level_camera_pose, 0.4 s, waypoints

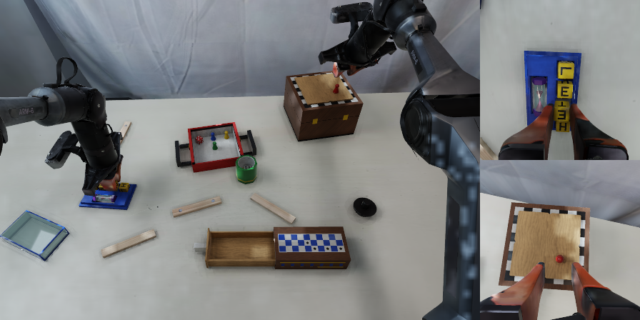R 233 408 659, -10 87 48, 98 0 21, 26. L -305 556 452, -8 100 0, 9 0 100, 17. Camera 592, -2 73 68, 100 3 0
R558602415490587548598500521026 L424639363492600500509500600017

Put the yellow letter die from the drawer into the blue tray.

L424641363493600501509500600000
